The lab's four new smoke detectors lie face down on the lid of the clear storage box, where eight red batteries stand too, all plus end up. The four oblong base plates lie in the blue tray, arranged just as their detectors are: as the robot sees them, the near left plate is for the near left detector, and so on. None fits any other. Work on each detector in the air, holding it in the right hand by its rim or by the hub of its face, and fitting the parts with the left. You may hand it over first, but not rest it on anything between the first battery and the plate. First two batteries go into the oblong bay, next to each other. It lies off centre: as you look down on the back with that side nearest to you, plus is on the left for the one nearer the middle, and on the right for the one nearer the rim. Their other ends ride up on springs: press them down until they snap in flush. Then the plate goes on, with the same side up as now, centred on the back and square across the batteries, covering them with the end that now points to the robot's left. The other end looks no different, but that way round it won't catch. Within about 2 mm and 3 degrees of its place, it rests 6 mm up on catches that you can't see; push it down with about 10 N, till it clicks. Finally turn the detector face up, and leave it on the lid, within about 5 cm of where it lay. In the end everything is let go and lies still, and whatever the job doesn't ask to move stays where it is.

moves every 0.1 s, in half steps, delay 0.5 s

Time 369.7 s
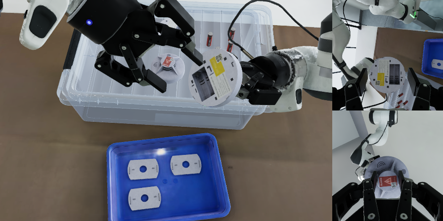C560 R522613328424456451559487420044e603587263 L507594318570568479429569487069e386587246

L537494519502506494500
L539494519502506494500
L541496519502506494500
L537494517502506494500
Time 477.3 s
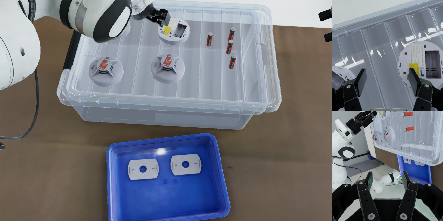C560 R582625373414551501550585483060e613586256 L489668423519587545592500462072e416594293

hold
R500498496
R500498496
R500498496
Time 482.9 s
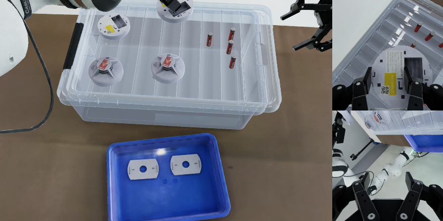C560 R563629372413542475548564440070e608590272 L504644416545583533551507414054e414593292

R465514516457490489500 L516432437521558491490
R467516516457490487500 L517436433521556489490
R467516516457490487500 L521448426523556486490
R469516516457490487500 L522458418525556486490
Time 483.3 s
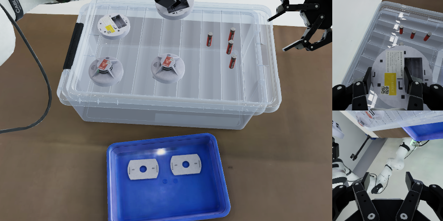C560 R558631372414539467550550430070e606593278 L505636411555579527527514405054e413591289

R469518514459490487500 L524468412527554484490
R469518514459488485500 L522476408529552484490
R469518512459488485500 L519480404529550484490
R469518512459488483500 L517482403531550484490
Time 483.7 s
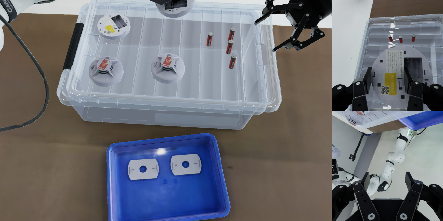C560 R551632372417535457554533423070e604597285 L506628406564575519502523403054e412590286

R471520512461488483500 L517480403533548484490
R471520512461486483500 L515480403533546482490
R473520512461486481500 L515480403535544480490
R473520512463484481500 L514480405535544478490
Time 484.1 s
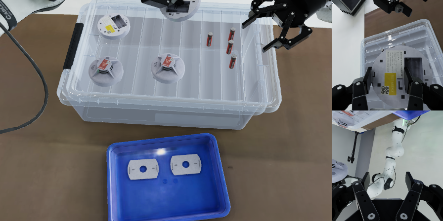C560 R545633372420531449557515419070e602601292 L510624398573567510480536409054e412589283

R473518510463484481500 L512480405537542477490
R472518508463484481500 L512480407536542475490
R470506502464484478500 L512478409536538475490
R472496496467484480500 L512478415534536476490
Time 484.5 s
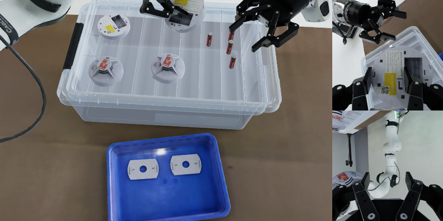C560 R539635372424526441560496420070e600607298 L514622388580560502464551422054e412587278

R482496497475486484500 L509480429527526480490
R488494495479486485500 L506482443519518485490
R492494495481488487500 L505484454515512487490
R494494494483488489500 L505484458511510487490
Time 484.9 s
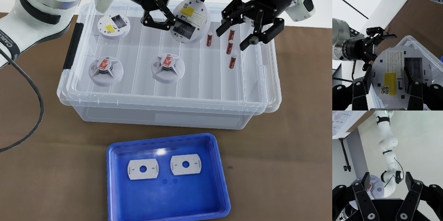C560 R533635372428521434562477425070e597613304 L516621378585552494455566440054e412586272

R496498494485490491500 L505484460509510489490
R498502496487490493500 L505484462509510489490
R502506498487490493500 L504482464507508489490
R502506498487490493500 L504482466507506489490
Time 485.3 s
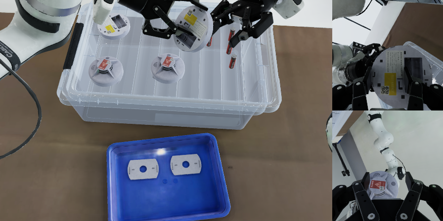C560 R527633371432518429563464431070e595618308 L517620372587547490454575453054e412586269

R502506498487490493500 L504482468505506492490
R500504496487490493500 L504482468505506492490
R504508498490490495500 L504482468505506492490
R508510499494492494500 L500486474504504494490
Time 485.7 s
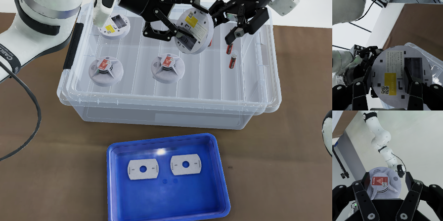C560 R524630370434517426563459434070e595620309 L517620371588546489454577457054e412586268

R512514501494492496500 L499492480
R512514501494492496500 L499498490
R512514501494494496500
R512514503496494496500
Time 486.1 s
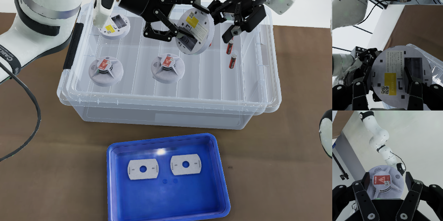C560 R523629369436515425563455437070e594621310 L518619369589545488454579458054e412586268

R512514505496494498500 L500502506
R510508505 L502500506
R508504505 L502500506
R504498504 L504500504
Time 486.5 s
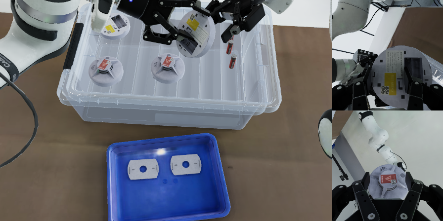C560 R522629369436515424563454438070e594622310 L518618366589543487456580460054e412585264

R500492500 L504500504
R498492498 L504500504
R498494496 L504500504
R498498498 L504500504
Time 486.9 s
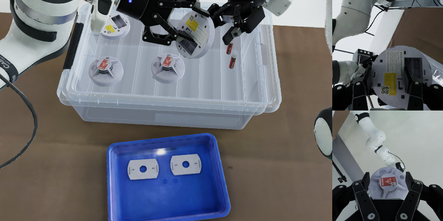C560 R523631369438513422564452441070e594625312 L518618366589543488456580460054e412585264

L504500504
L504498504
L504496504
L504496502
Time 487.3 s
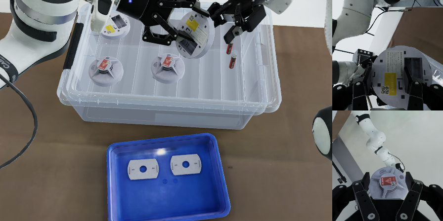C560 R524631369439514422565452440070e594627313 L518618366589543488456580460054e412585264

L502496502
hold
hold
hold
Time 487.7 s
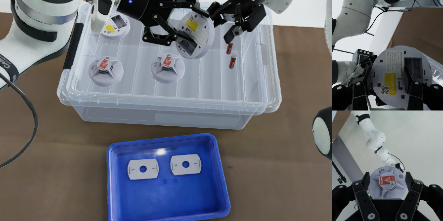C560 R524630369439515422565452440070e594627313 L518619366589543487456580460054e412585264

hold
hold
R500496498
R500496498
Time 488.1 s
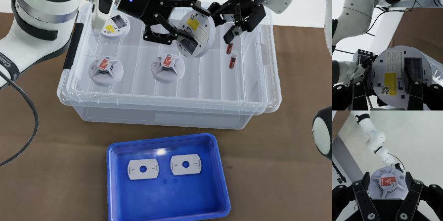C560 R524631369439514422565452441070e594627313 L518618367589543487456580460054e412585265

R500496498
hold
hold
hold
R498504502
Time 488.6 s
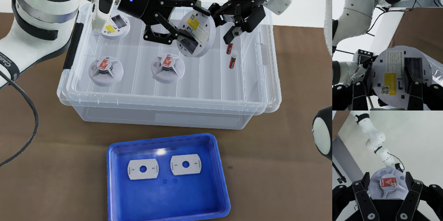C560 R524631369439514422565452441070e594626313 L518618367589543487456580460054e412585265

R498504502
R498504500
hold
R496502496
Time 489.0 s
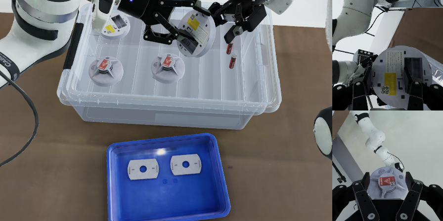C560 R524630369439513422565452441070e594626312 L518618367589543487456580460054e412585265

R491502493
R483498485500502500500
R479496479
R483496479
R485496479
R487496483
R489498487502502500500
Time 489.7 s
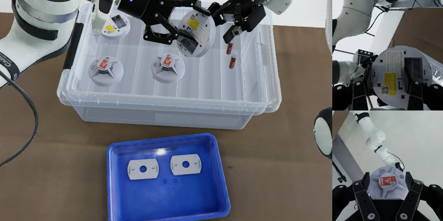C560 R523630369438513422564452441070e594625312 L518618367589543487456580460054e412585265

R489496489
R487496491
R489496491
R491496493
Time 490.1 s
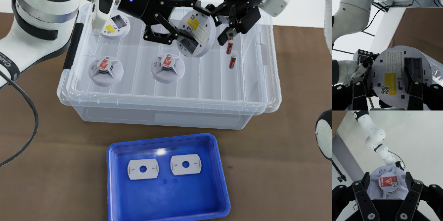C560 R520628366438512423564451441070e593621309 L518618367589543487456580460054e412585265

R496498494
hold
hold
hold
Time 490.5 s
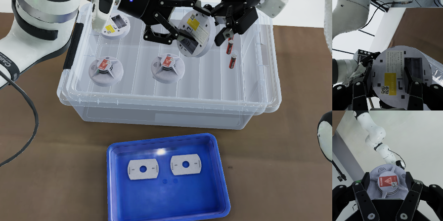C560 R518627365437512423564451440070e592619308 L518618367589543487456580460054e412585265

R500504500502500500460
R500504500502500500460
R500502500502500500460
R498498498502500502460
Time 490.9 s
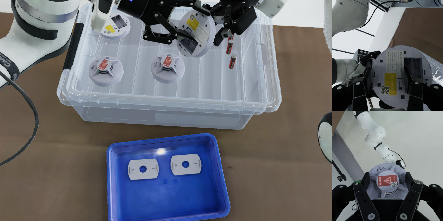C560 R517627364437512423564451440070e592618307 L518618367589543487456580460054e412585265

R498494498502500502460
R498496498502500502460
R496496498502500502460
R496496498
